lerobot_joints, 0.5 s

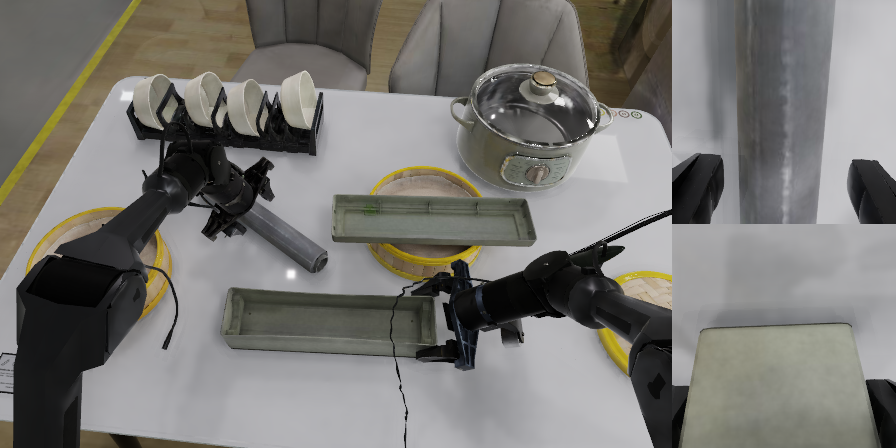R joints 3 111 -60 55 46 59, 334 -117 42, 6 63 -77, -100 1 -7, 80. L joints -12 137 -113 -7 53 -63, 528 179 46, 33 -16 -93, 74 -56 36, 60. Camera 13 -6 734, 59 4 -81, 7 -100 0
{"right_j1.pos": 3.2, "right_j2.pos": 110.9, "right_j3.pos": -59.7, "right_j4.pos": 54.8, "right_j5.pos": 45.7, "right_j6.pos": 59.0, "right_grip.pos": 89, "left_j1.pos": -11.6, "left_j2.pos": 137.1, "left_j3.pos": -113.1, "left_j4.pos": -7.1, "left_j5.pos": 52.8, "left_j6.pos": -63.2, "left_grip.pos": 67}

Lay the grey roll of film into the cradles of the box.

{"right_j1.pos": 3.2, "right_j2.pos": 110.9, "right_j3.pos": -59.2, "right_j4.pos": 54.3, "right_j5.pos": 46.5, "right_j6.pos": 58.2, "right_grip.pos": 44, "left_j1.pos": -12.0, "left_j2.pos": 139.7, "left_j3.pos": -114.1, "left_j4.pos": -6.5, "left_j5.pos": 51.6, "left_j6.pos": -63.7, "left_grip.pos": 67}
